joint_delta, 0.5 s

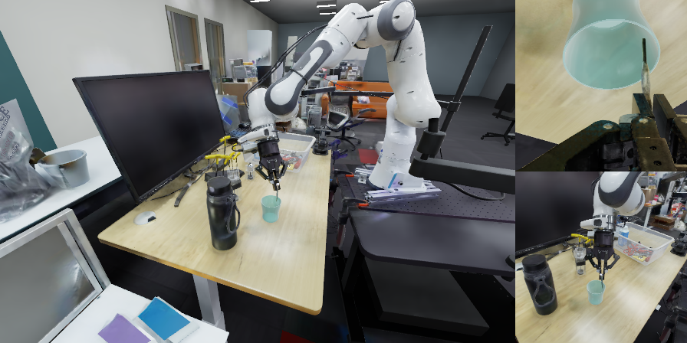R joints 0 22 20 -119 29 128 -120, 485 275 136, -28 43 -86, -88 -47 5, 8. Camera 452 903 531, 14 -87 -47, -99 -16 0

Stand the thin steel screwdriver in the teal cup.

R493553511521523543456492
